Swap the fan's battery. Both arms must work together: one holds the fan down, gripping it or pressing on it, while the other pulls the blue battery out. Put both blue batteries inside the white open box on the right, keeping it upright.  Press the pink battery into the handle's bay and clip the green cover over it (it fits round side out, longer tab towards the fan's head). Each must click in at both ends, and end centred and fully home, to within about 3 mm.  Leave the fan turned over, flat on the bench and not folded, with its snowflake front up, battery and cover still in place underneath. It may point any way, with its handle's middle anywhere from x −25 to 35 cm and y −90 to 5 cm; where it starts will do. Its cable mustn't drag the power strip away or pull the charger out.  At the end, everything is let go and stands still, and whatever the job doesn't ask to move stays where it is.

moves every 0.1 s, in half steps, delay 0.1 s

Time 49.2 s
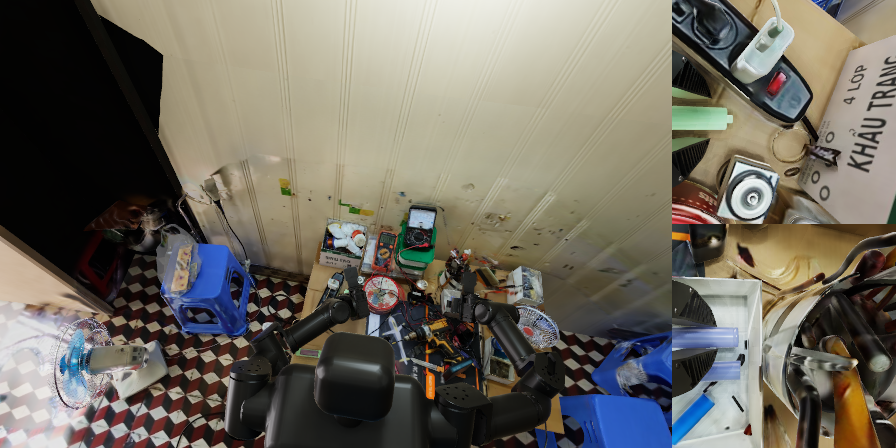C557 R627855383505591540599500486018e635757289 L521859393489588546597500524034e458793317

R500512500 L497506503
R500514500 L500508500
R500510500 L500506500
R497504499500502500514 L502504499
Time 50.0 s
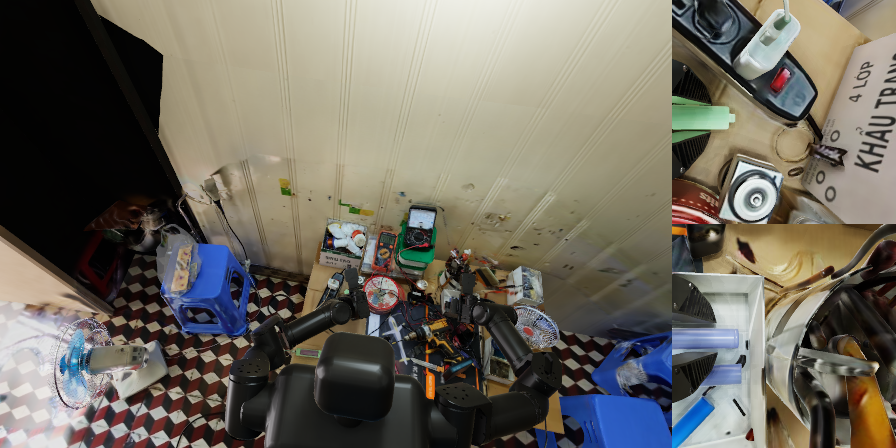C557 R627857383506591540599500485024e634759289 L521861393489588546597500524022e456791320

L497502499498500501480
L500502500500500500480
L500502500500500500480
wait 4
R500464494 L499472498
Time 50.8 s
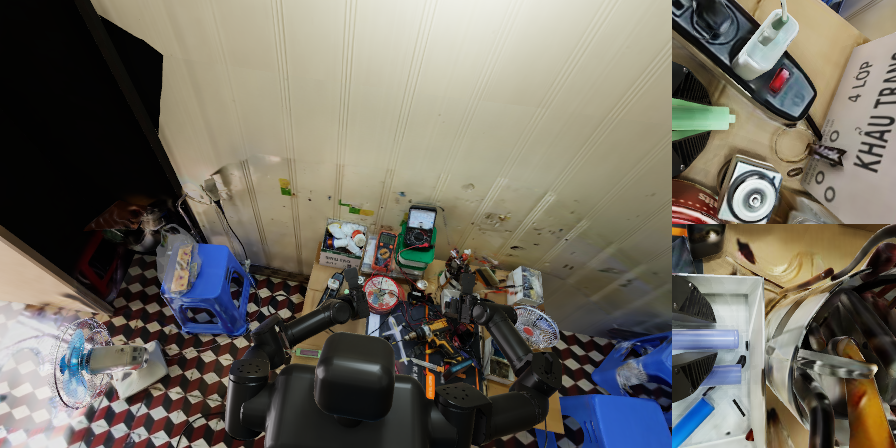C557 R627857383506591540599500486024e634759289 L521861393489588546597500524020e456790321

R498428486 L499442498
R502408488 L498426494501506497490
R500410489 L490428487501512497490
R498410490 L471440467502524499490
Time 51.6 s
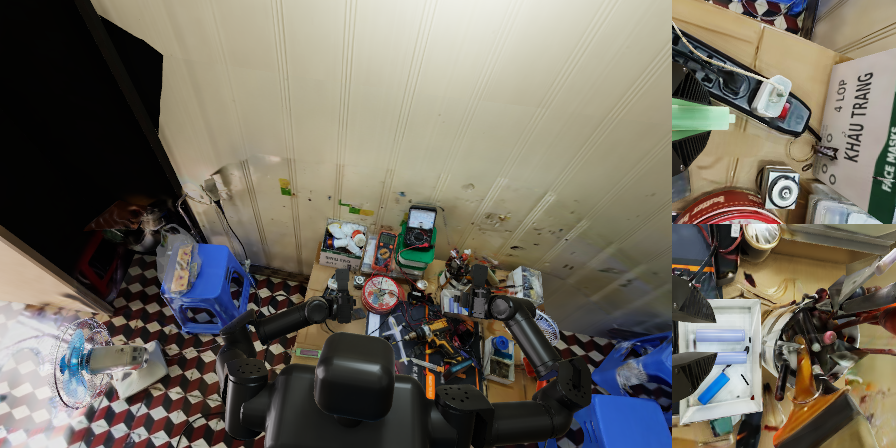C557 R626829378506591541599500485024e641745281 L512842382498589546600501502020e434786321

L473472466502526499490
L471472456502536499490
L467476462502538499490
L476482464502538499490
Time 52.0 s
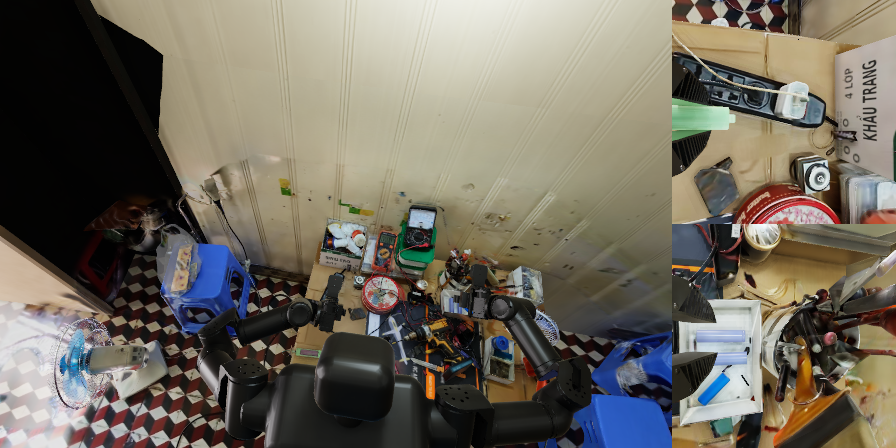C557 R626829378506591541599500486024e641745281 L505837372511589545597500476020e419780319

L478490473503536501490
L482496473502538499490e454456498
L482498473502538499490e457458496
L480498474503538501490
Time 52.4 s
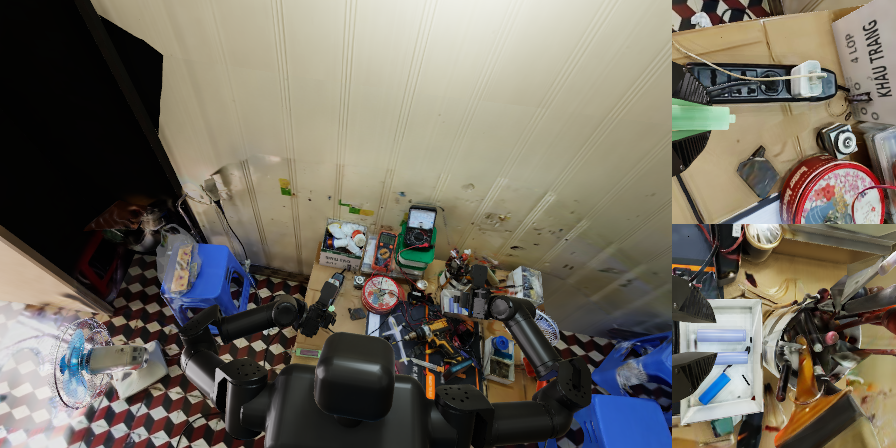C557 R626830378506591540599500486024e641745281 L501836365524588540587499450020e408772317

L482498473503538501490
L480498474503536501490
L482498473500536500490
L482498473500538500490
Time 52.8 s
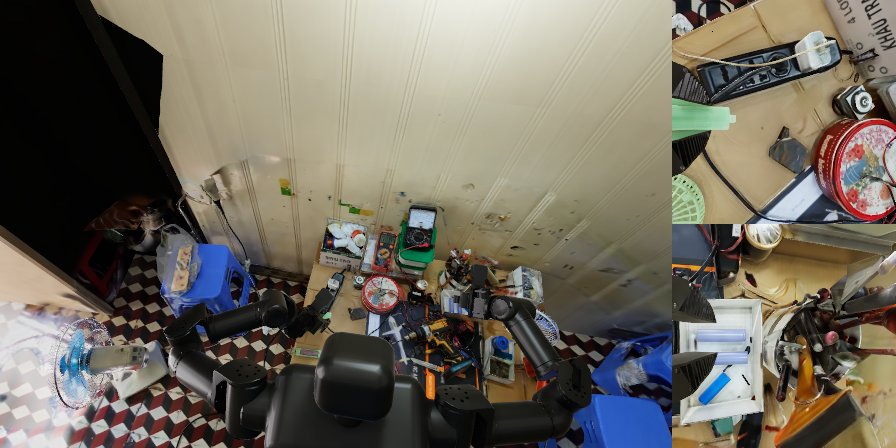C557 R626830378506591540599500486024e641745281 L497836359534588533570500428020e402765315

L482498473503538501490
L481500471503538501490
L483500470500538500490
L483500470500536500490
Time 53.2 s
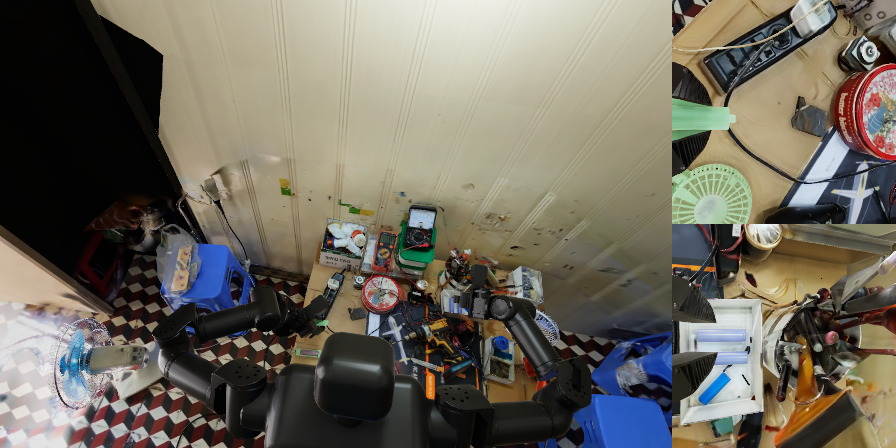C557 R626830378506591540599500486024e641745281 L494837354541588524550500413020e397760313

L482502468500538500490
L483504464500538500490
L483514459503536501490
L485522450500538500490
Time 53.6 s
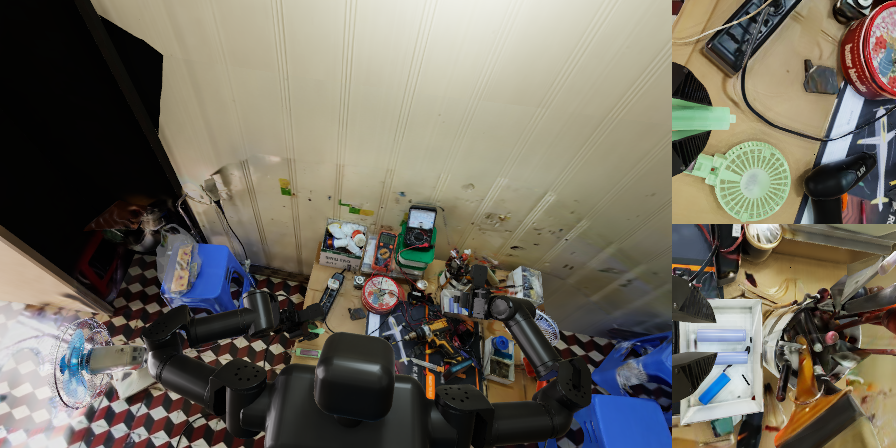C557 R626830378506591540599500486024e641745281 L489838347546588510521501402020e392754310

L487528449497534499490
L489526459500524500490
L490522467500518500490
L494516470498516501490
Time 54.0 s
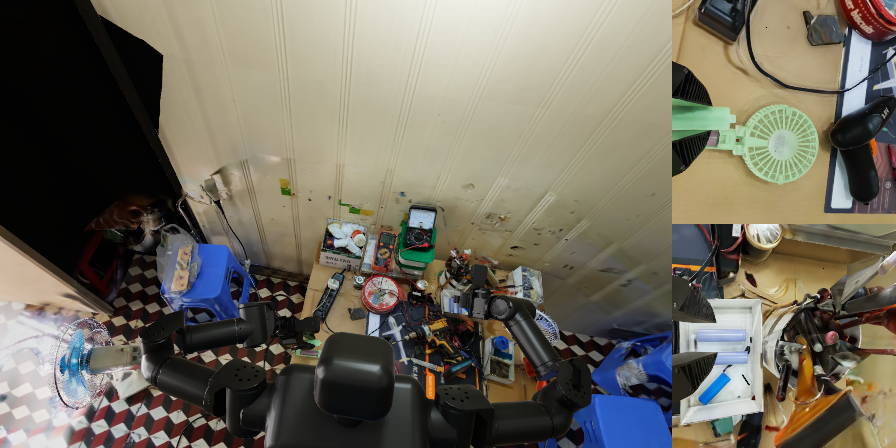C557 R626830378506591540599500486024e641745281 L487843339548588500499501400020e390752306

L496510484498508501490
L501510491500504500490
L500514494
L500514489499504498490
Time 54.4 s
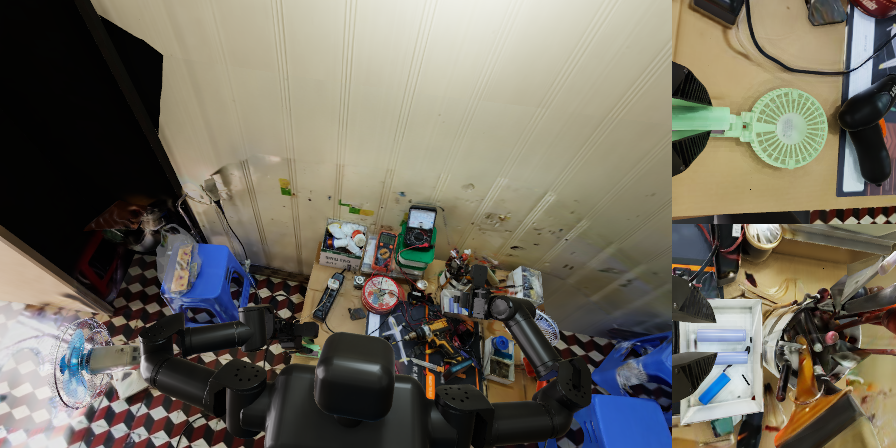C557 R626830378506591540599500486024e641745281 L486846336547588497493501400020e390752306

L501512493
L500512494500504500490
L501510493
L503510492500504500490
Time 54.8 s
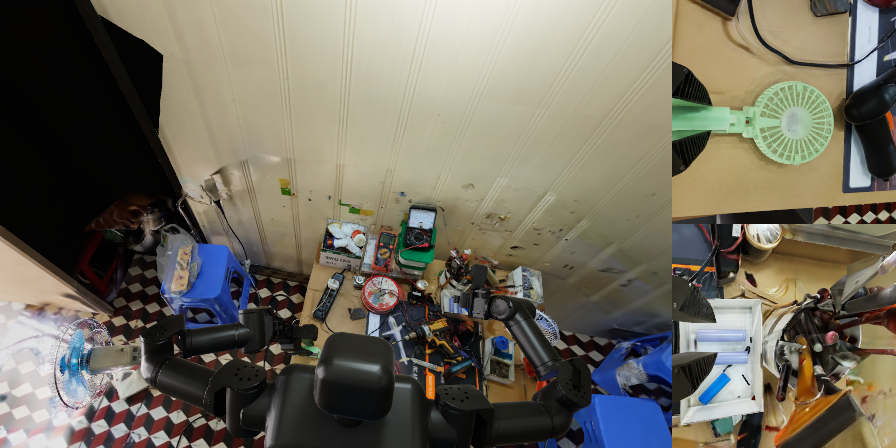C557 R626830378506591540599500486024e641745281 L485849335547588496491501400020e390753305

L502508495
L502502495e500508494
L503500497
L504498498
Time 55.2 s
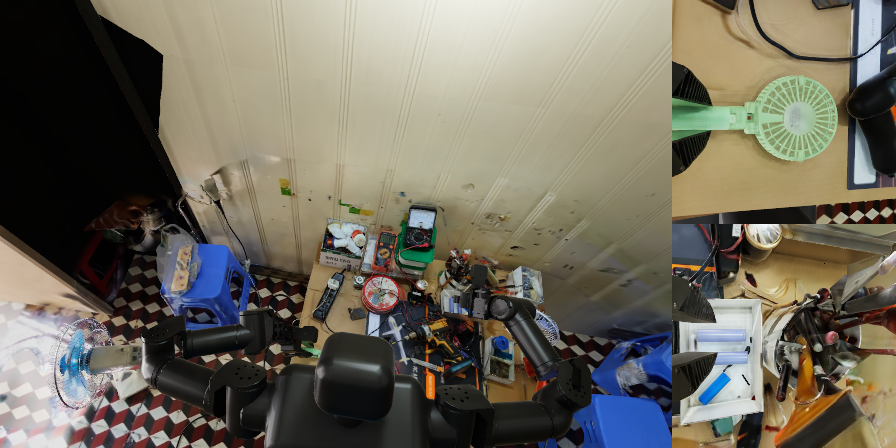C557 R626830378506591540599500486024e641745281 L485850334547588496490501401020e390754305

hold
L503496501
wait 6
L500506500
L500514500
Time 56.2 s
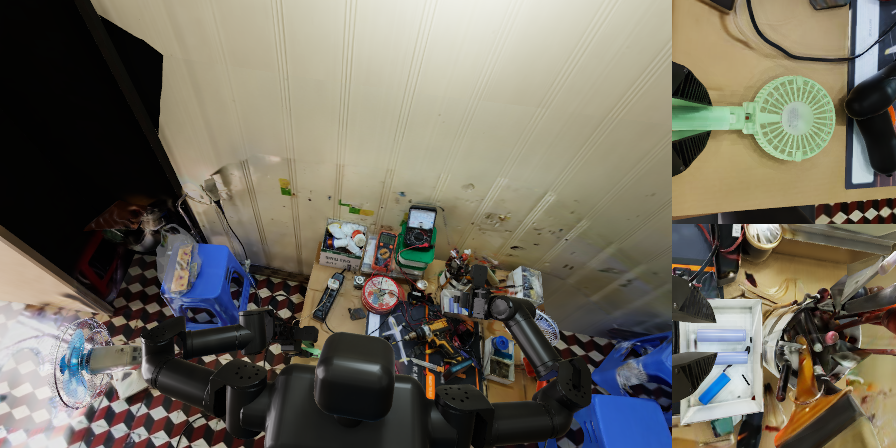C557 R626830378506591540599500486024e641745281 L485850334547588496490501401020e390754305

L499514498
L498514496498498501490
L499516498
L499514498
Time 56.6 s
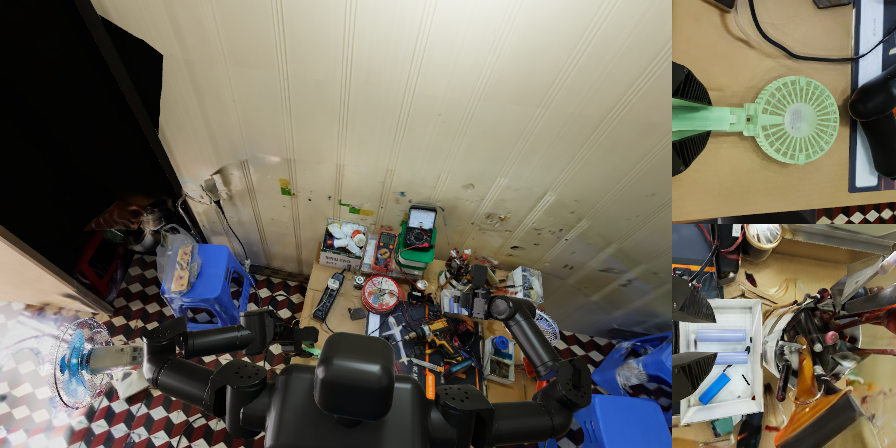C557 R626830378506591540599500486024e641745281 L486852334547588496490501401020e390755305

L499514498
L499516498
L498514496
L499510498
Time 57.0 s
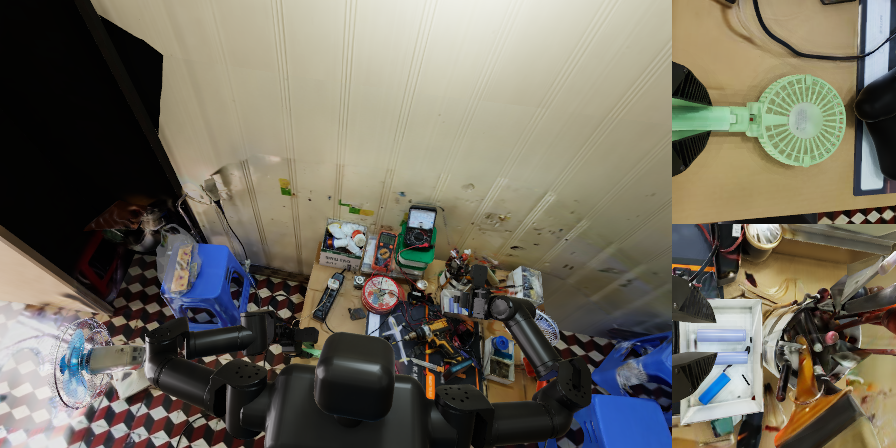C557 R626830378506591540599500486024e641745281 L485855334547588496490500400020e391757305

L499508498
L499508498
L499508498
L499508498
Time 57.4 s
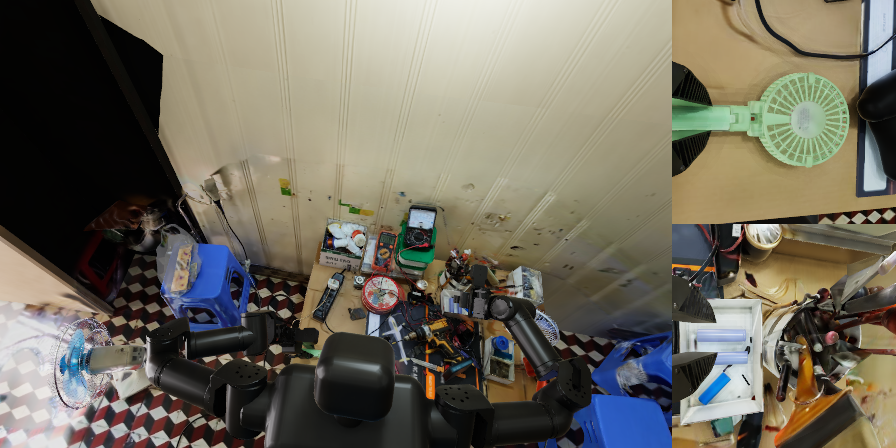C557 R626830378506591540599500486024e641745281 L485856334547588496490500400020e391757305

L499508498
L499506498
L499506498
L499506498
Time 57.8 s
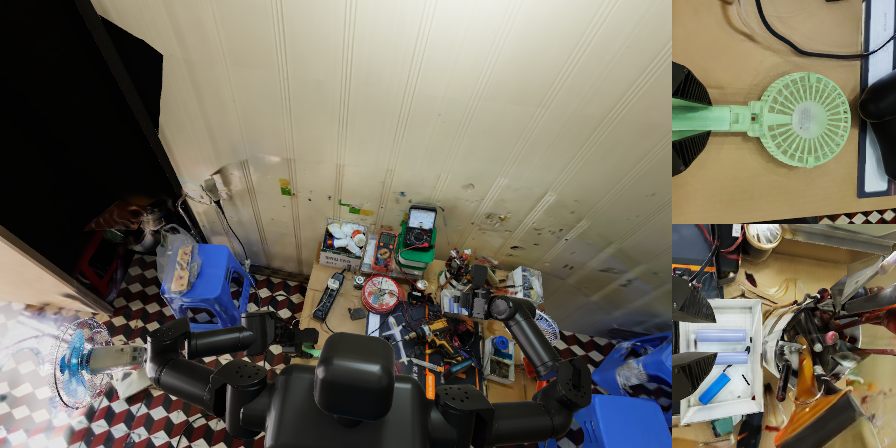C557 R626830378506591540599500486024e641745281 L486856334547588496490501400020e392757306

L500500500
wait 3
L500502500500500500522
L500502500500500500522
L500500500500500500519
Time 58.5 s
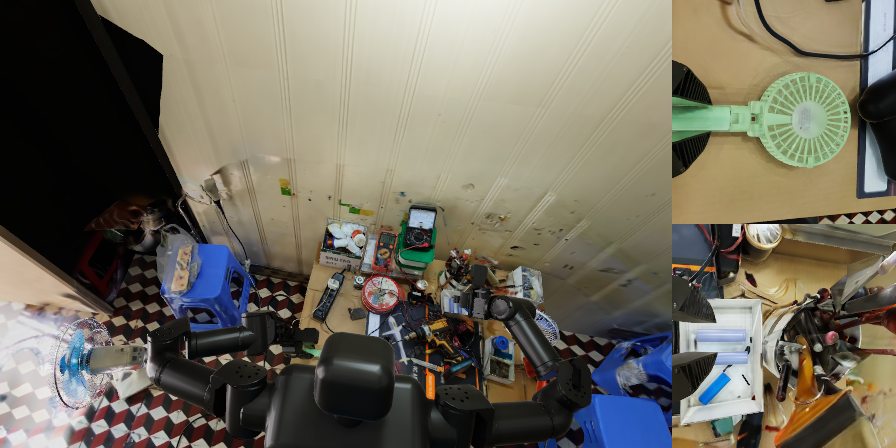C557 R626830378506591540599500486024e641745281 L486856334547588496490500400022e392758306

L500500500500500500508
hold
hold
hold
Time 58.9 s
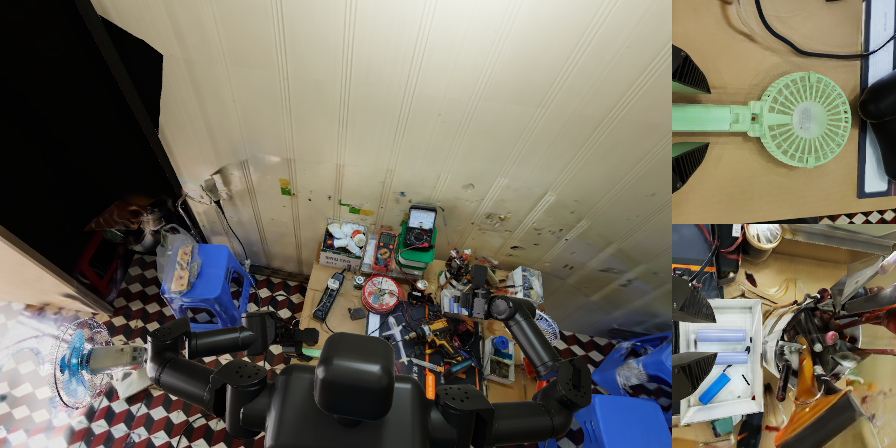C557 R626830378506591540599500486024e641745281 L486856334547588496490500400041e391757305

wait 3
L497502499499500487500
L496502500498500475500
L482510499496498471500
L484510498495498467500
L481512497494500466500
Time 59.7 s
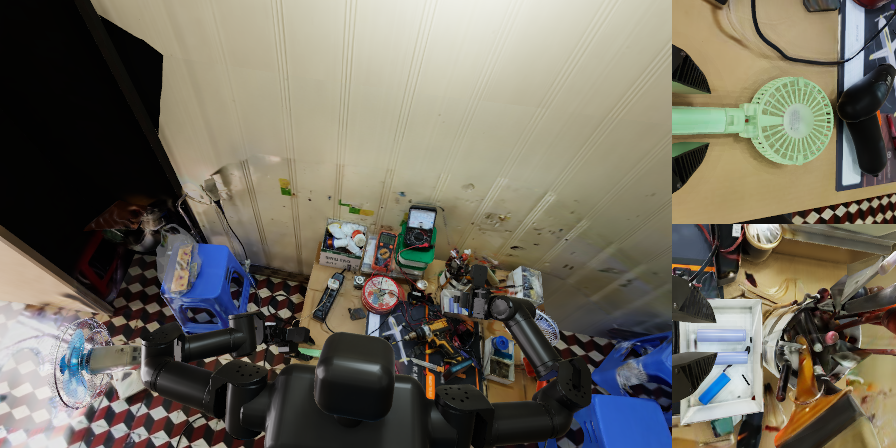C557 R626830378506591540599500486024e641745281 L486855335564577495490502401041e389756302

L480512498495500467500
L481514497495498467500
L484512498494498466500
L483514496495500467500
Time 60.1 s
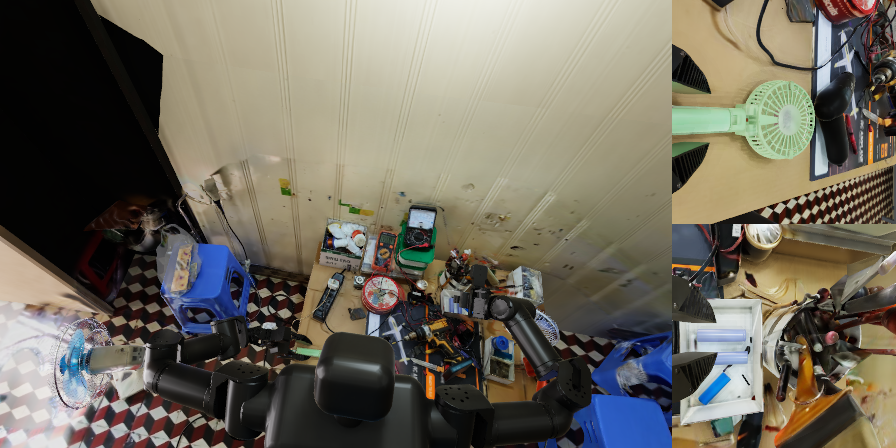C557 R626830378506591540599500486024e641745281 L484856335582557493490501400041e391761300

L484514498495500467500
L484512498494498466500
L483514501497498467500
L487516499496498471500
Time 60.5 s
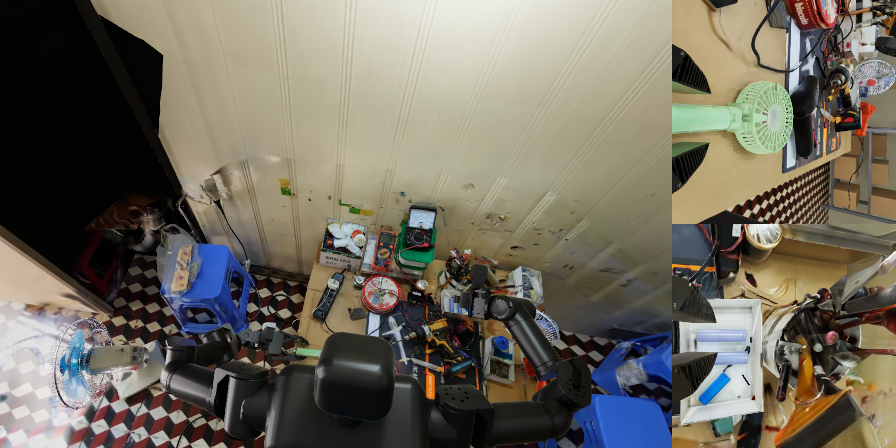C557 R626830378506591540599500486024e641745281 L483856335594532491490500400041e400775300

L491516499497498473500
L493514499498498475500
L497514497497498477500
L497512499497498488460
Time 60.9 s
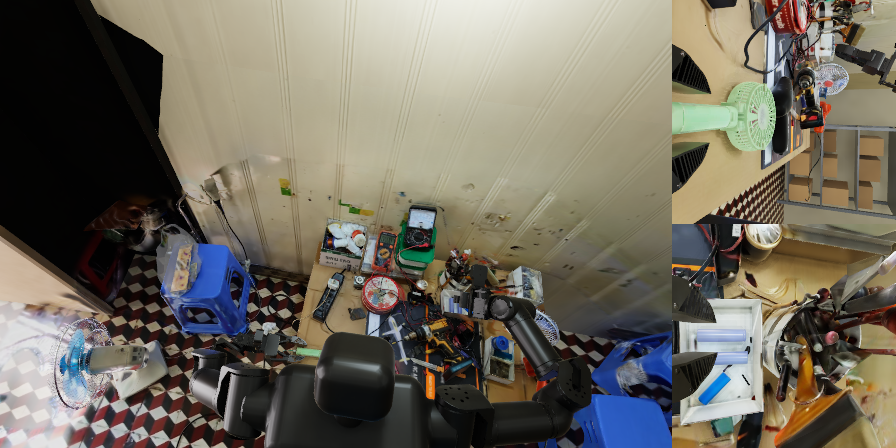C557 R626830378506591540599500486024e641745281 L481857335599511490490500401041e417791299

L499508503499496498460
L495502504501498502470
L496500502501500502476
L496500500500500500476
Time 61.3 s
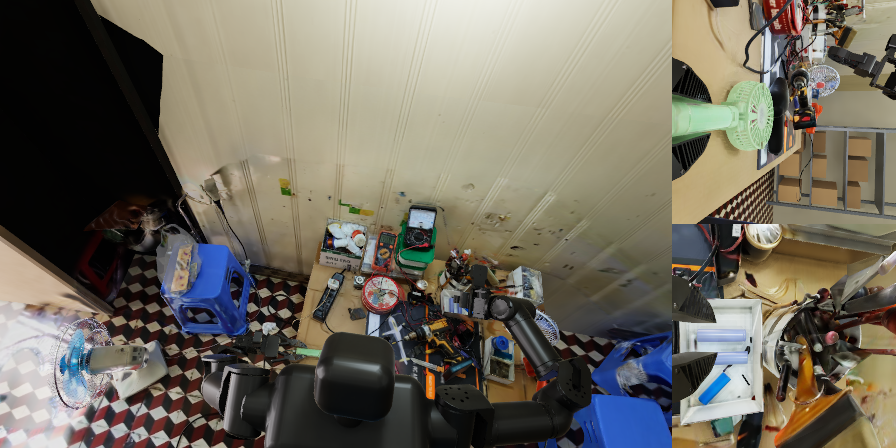C557 R626830378506591540599500486024e641745281 L482858335599507491491500400025e425795298

L497500499500500500476
L503500501
hold
hold
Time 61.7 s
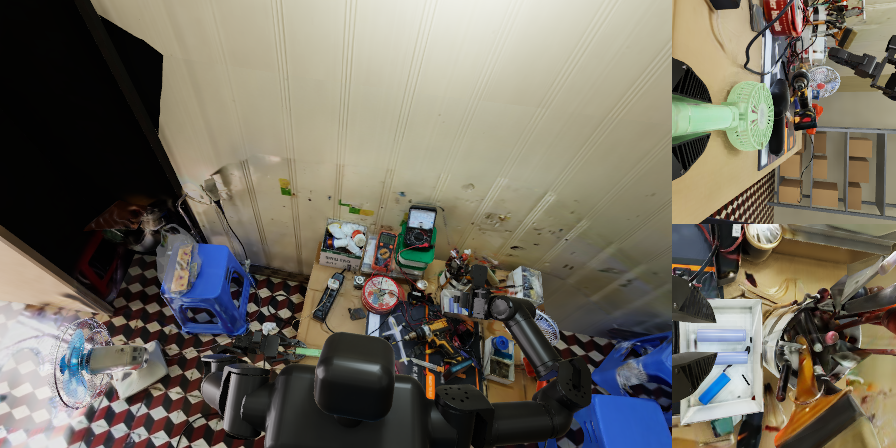C557 R626830378506591540599500486024e641745281 L481858335599508491491500400025e424795297

hold
L499476498500490500490
L499452498500480500490
L494438481499478503490
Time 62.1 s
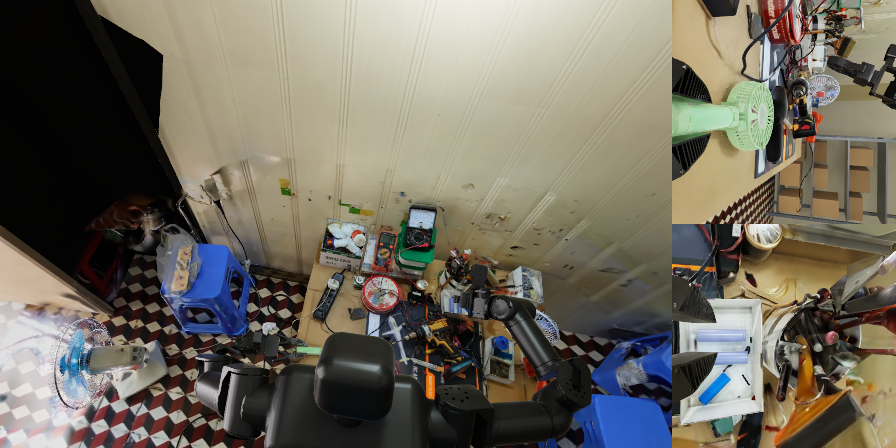C557 R626830378506591540599500486024e641745281 L481855336600509497497500400025e417791296

L504434472498476505490
L499432472499474507490
L499430472499472507490
L502430469498472505490
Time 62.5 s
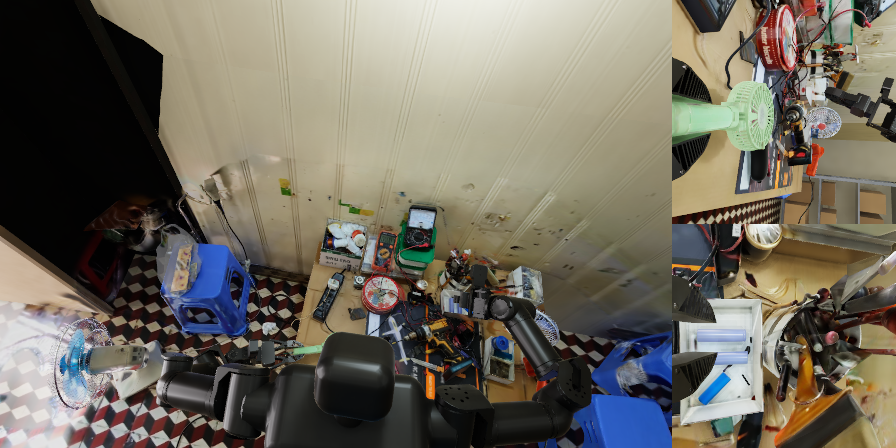C557 R626830378506591540599500486024e641745281 L480844332597516518518500402025e395772292

L503430471498472505490
L504456483541494515490
L506480493577514524490
L499494513557510517490
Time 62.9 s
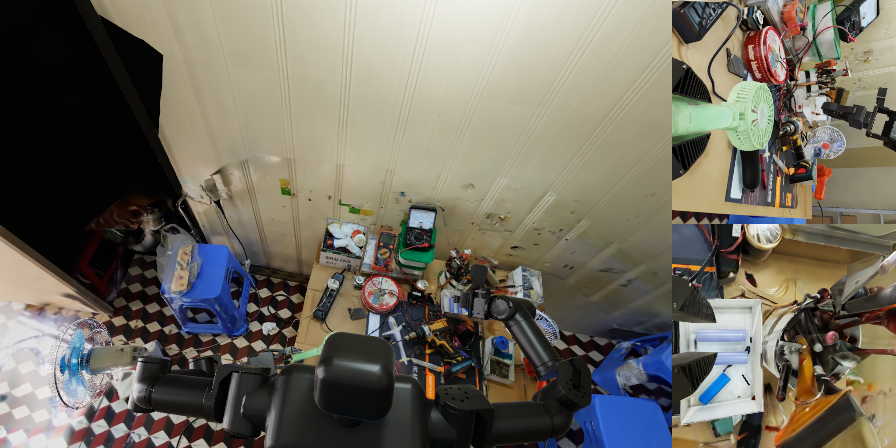C557 R626830378506591540599500486024e641745281 L480835326593520531528513405025e386759287

L498492516562510519490
L500494506588516528490
L502488510597520529490
L504488509595520529490
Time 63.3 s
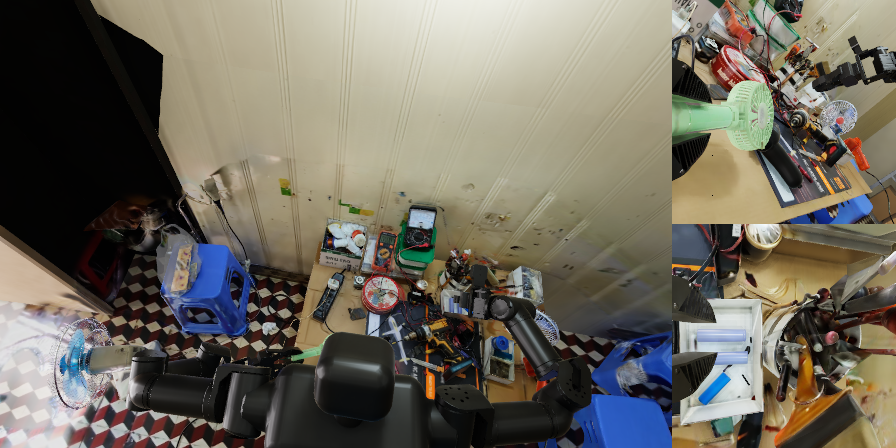C557 R626830378506591540599500486024e641745281 L479836327593520531507573432025e385755288

L505488507595520529490
L507486501595520529490
L506488500595520529490
L505492496592520528490
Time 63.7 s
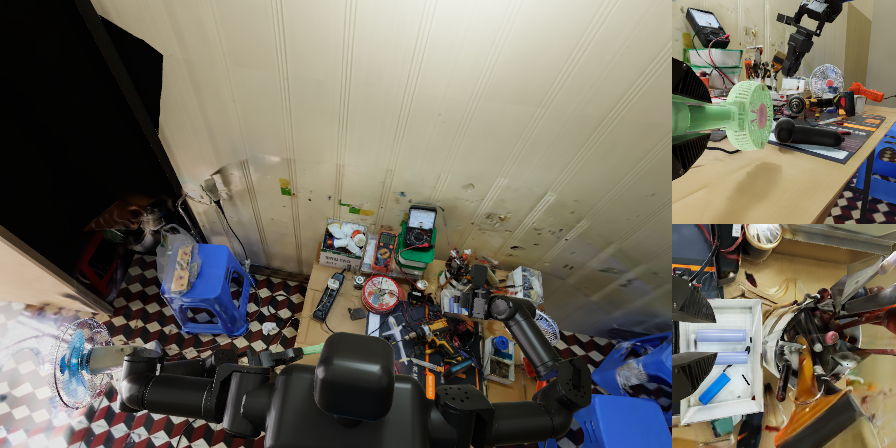C557 R626830378506591540599500486024e641745281 L479835329593520531479598499025e383750287

L502496495592518528490
L502496495593518530490e504522479
L502498495593520530490e506528478
L498500501593518530490
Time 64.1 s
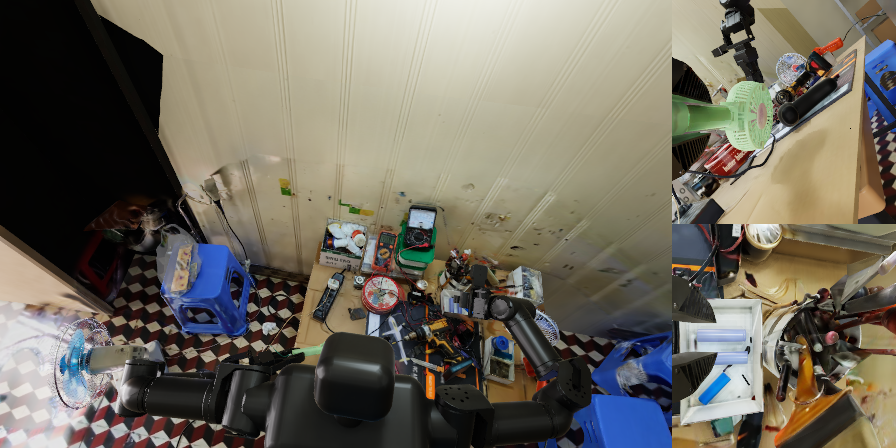C557 R626830378506591540599500486024e641745281 L480834328593520531465572559025e383751284

L498502501594518532490
L497500503596520531490
L498528505557512506490
L500556504521506482490
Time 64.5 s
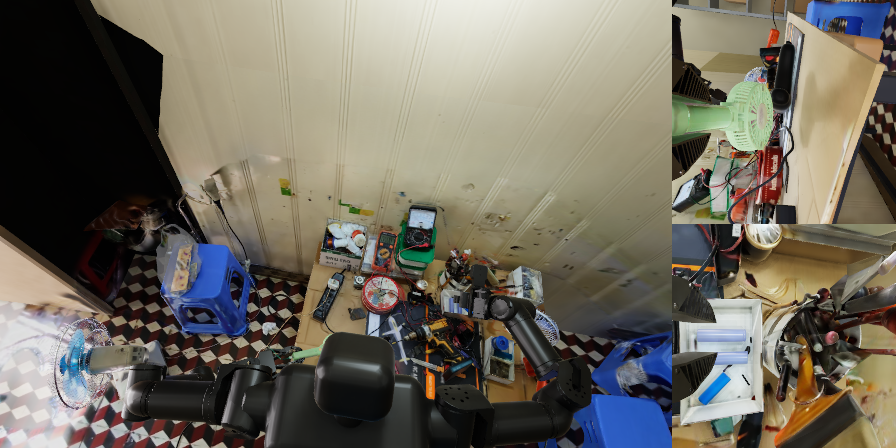C557 R626830378506591540599500486024e641745281 L480834328593518531468503595025e386759282

L501570497508504479490
L496564500506504482490
L498552501505504485490
L498542501504502490490
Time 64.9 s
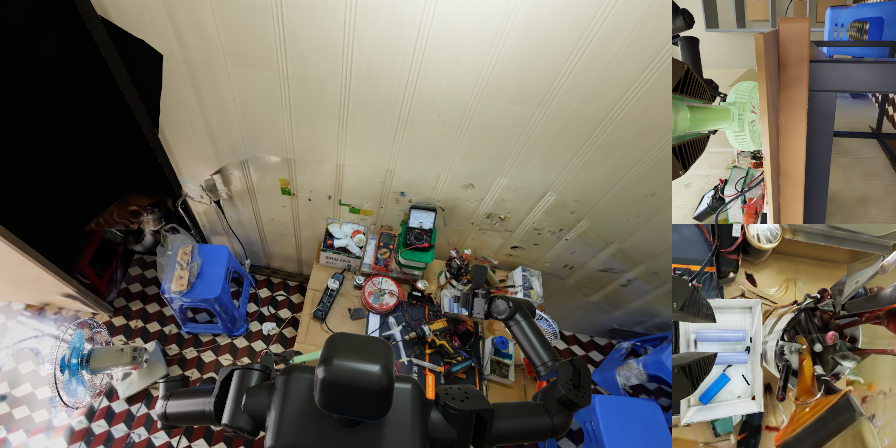C557 R626830378506591540599500486024e641745281 L480846327596502527473501596025e399780280

L500534500503502492490
L500528500504502494490
L503520501504500494490e550538485
L503516501e541528483
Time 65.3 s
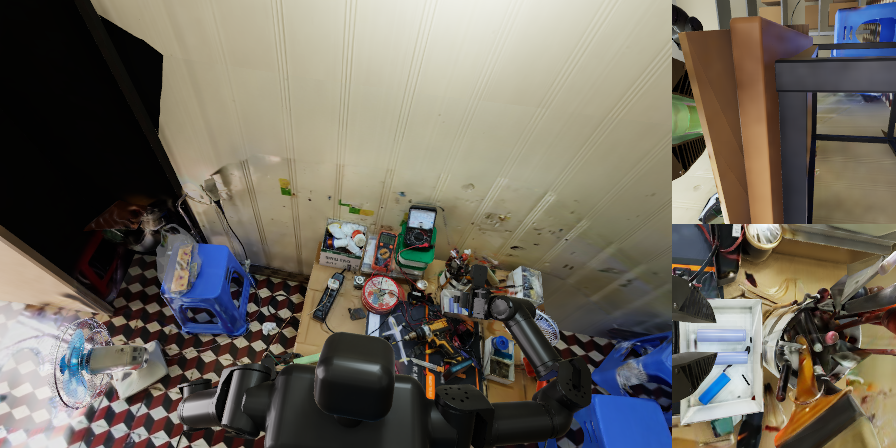C557 R626830378506591540599500486024e641745281 L480852326597495526474500597025e410791279

L498514505
L495514504
L499514503
L500512504
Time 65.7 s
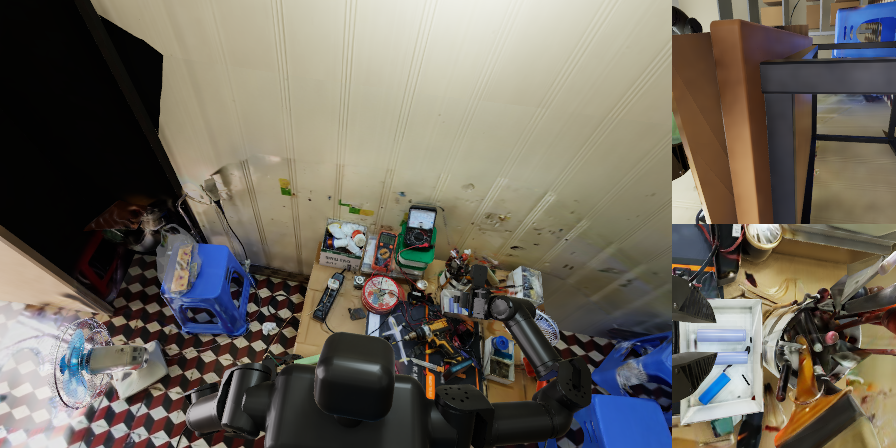C557 R626830378506591540599500486024e641745281 L480855326596494526474500597025e417795277

L500508504
L500502504e511506495
hold
hold
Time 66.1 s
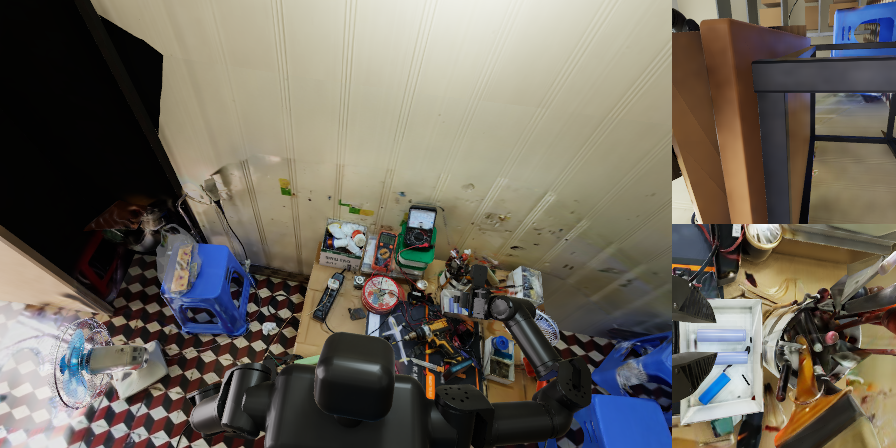C557 R626830378506591540599500486024e641745281 L480857326597494526474500597025e420796277

hold
hold
hold
L500500500499502498522
L500500500499500498522
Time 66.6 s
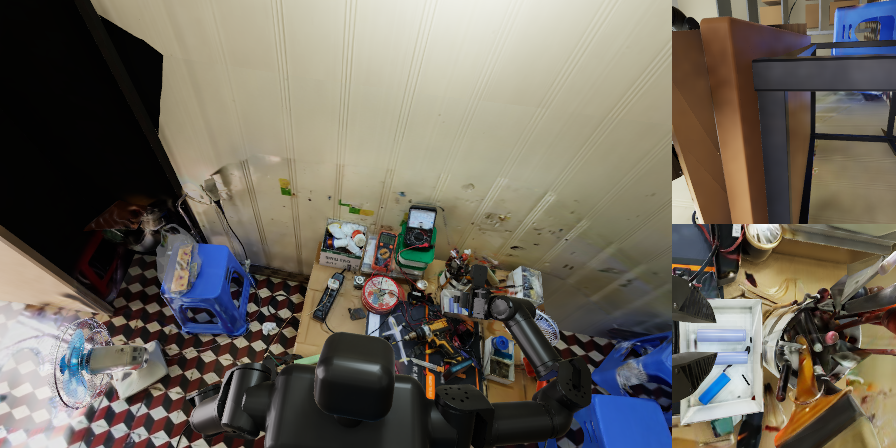C557 R626830378506591540599500486024e641745281 L480856326596494525474500597026e420796276

L499500503500498500518
L497500499500500500507
hold
hold
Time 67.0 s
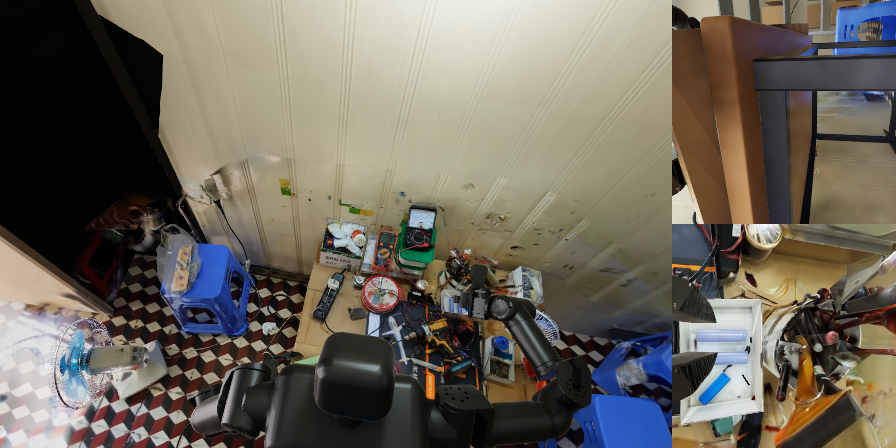C557 R626830378506591540599500486024e641745281 L480856327596493526474500597044e420797276

hold
hold
hold
hold
L485500495
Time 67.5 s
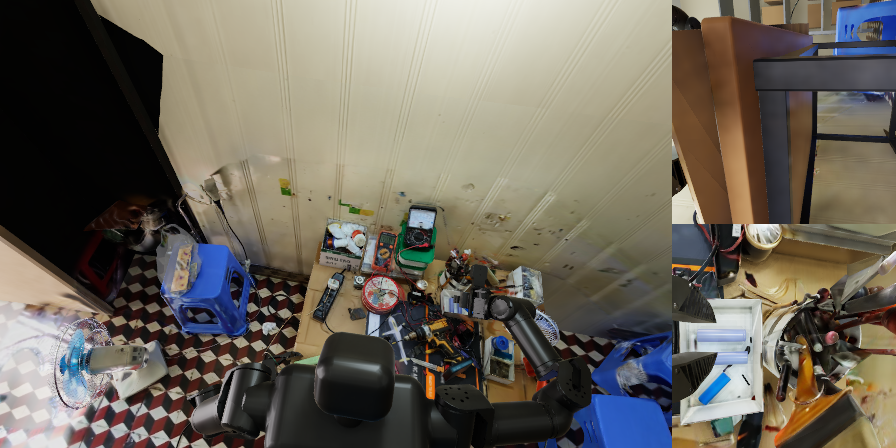C557 R626830378506591540599500486024e641745281 L480856326596493526474500597045e420797276

L468500492
L449500487
L437498485
L432498483499500509500
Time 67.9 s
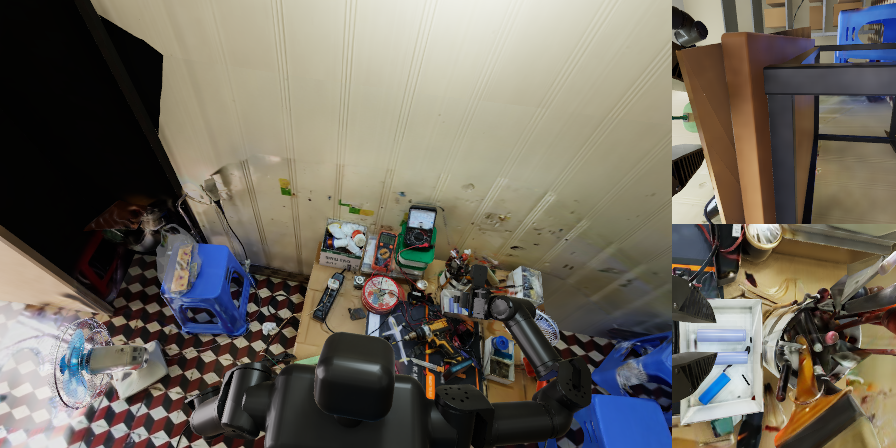C557 R626830378506591540599500486024e641745281 L473856324596492526474500597045e419796275

L430498484497500514500
L433498481495502515500
L440498477495502513500
L436498477495500515500
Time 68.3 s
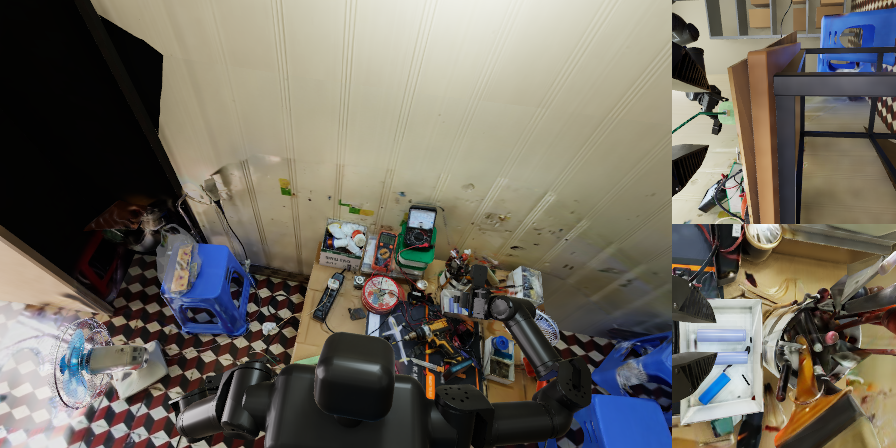C557 R626830378506591540599500486024e641745281 L459856321597502526474499597045e410790273

L437498479495500515500
L458498483496502510500
L469498487497502508500
L467498488497502508500e482482484
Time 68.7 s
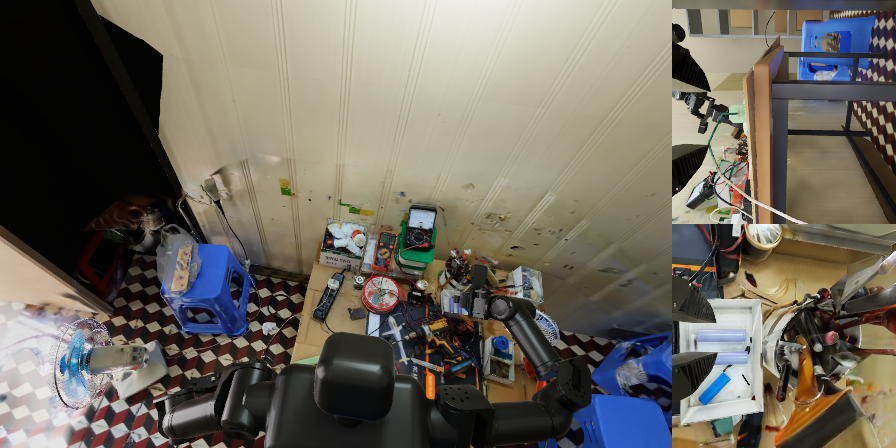C557 R626830378506591540599500486024e641745281 L447855318596511526474500597045e403784271

L467498488498500510500e484482483
L470496495499498507500
L478498494
L483500496499500503500
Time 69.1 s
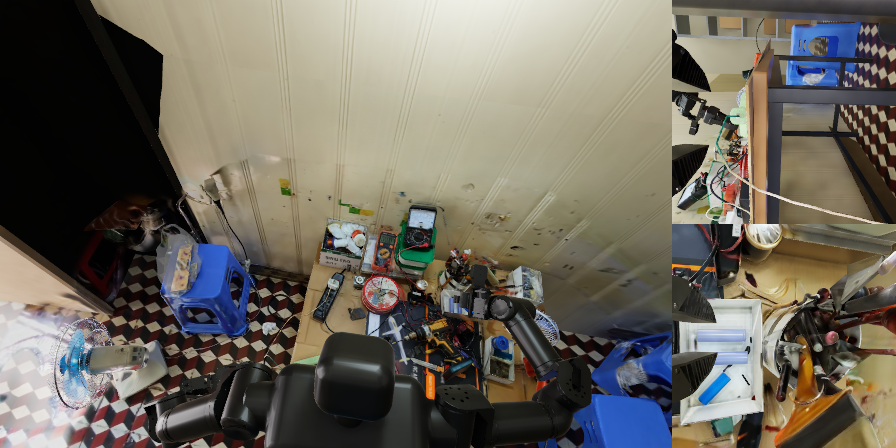C557 R626830378506591540599500486024e641745281 L441855316595517525475500597045e400781269

L483500496498500505500
L483500496
L487500495500500504500
L488500497
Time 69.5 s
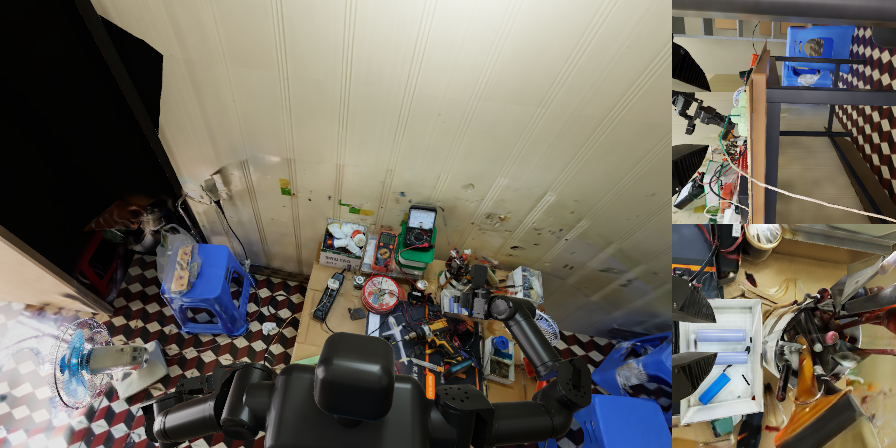C557 R626830378506591540599500486024e641745281 L438855316595519525475500597045e399780269

L490498496
hold
hold
hold
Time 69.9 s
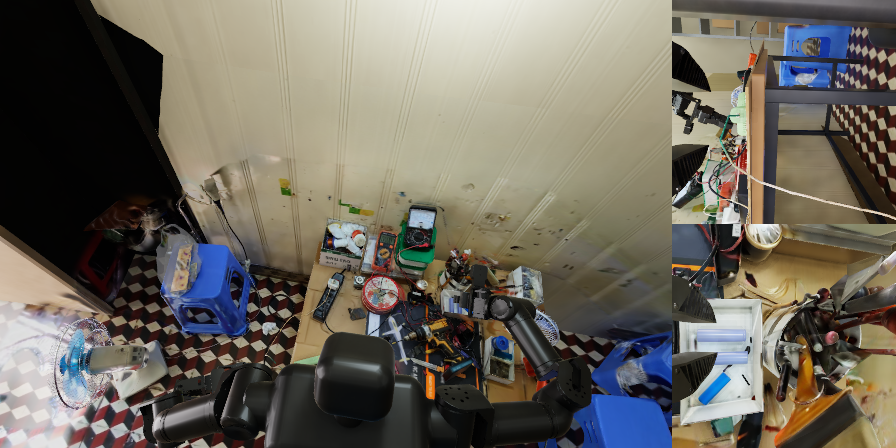C557 R626830378506591540599500486024e641745281 L437855315595520525474499597045e398779269

hold
hold
hold
hold
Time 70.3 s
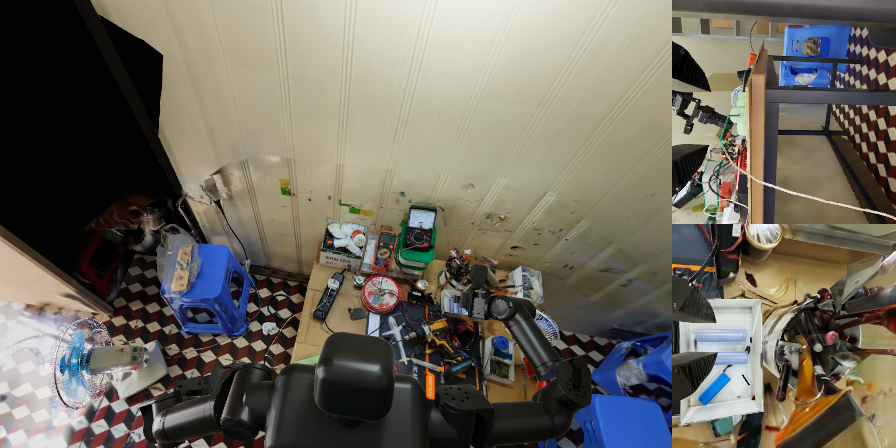C557 R626830378506591540599500486024e641745281 L437855315595520525474499597045e398779269

hold
hold
hold
hold
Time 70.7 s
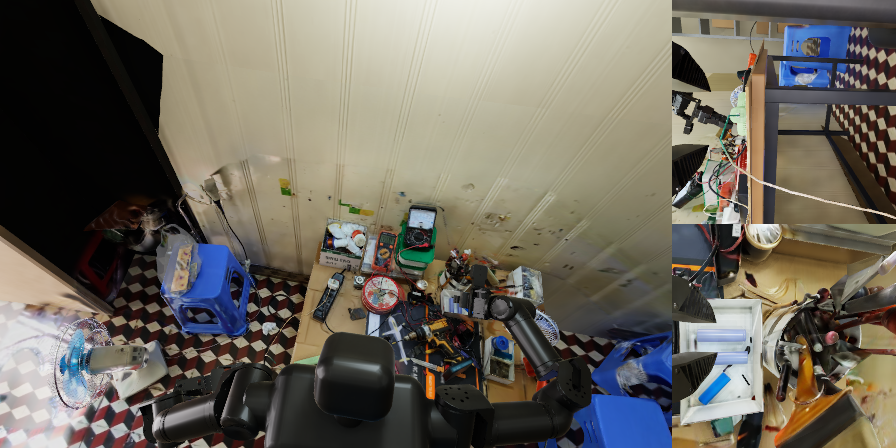C557 R626830378506591540599500486024e641745281 L437855315595520525474499597045e398779269

hold
hold
hold
hold
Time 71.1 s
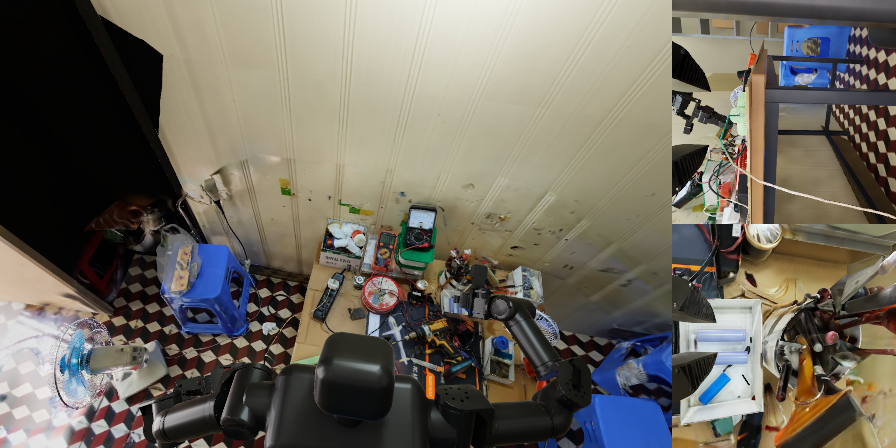C557 R626830378506591540599500486024e641745281 L437855315595520525474499597045e398779269

done
